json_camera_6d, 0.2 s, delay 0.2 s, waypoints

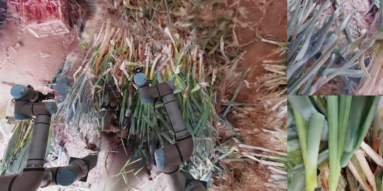R -2 -111 1419, 6 -4 100, -99 -16 5, 46. L -678 32 1312, 1 18 98, -97 26 -4, 87. Camera 1937, 0 -17 -99
{"right": {"position": [-0.002, -0.111, 1.419], "rotation": [-0.160, 0.986, 0.049, -0.985, -0.162, 0.053], "gripper": 0.046}, "left": {"position": [-0.678, 0.032, 1.312], "rotation": [0.261, 0.950, -0.171, -0.965, 0.258, -0.039], "gripper": 0.087}}

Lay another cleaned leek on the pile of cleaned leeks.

{"right": {"position": [0.006, -0.108, 1.511], "rotation": [-0.151, 0.987, 0.047, -0.987, -0.153, 0.051], "gripper": 0.045}, "left": {"position": [-0.678, 0.032, 1.312], "rotation": [0.260, 0.950, -0.171, -0.965, 0.258, -0.037], "gripper": 0.087}}
